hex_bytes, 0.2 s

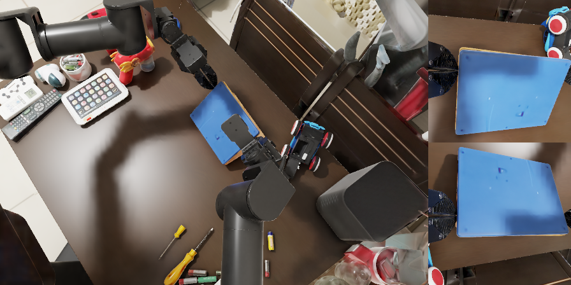R 117 850 295, 4 84 53, 77 -37 52, 0. L -8 843 483, 46 87 -20, -79 29 -54, 0. Camera 964, 0 94 33, 100 0 0

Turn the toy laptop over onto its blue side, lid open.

8647447026D181778DFFF8848B37349278498CCFFF
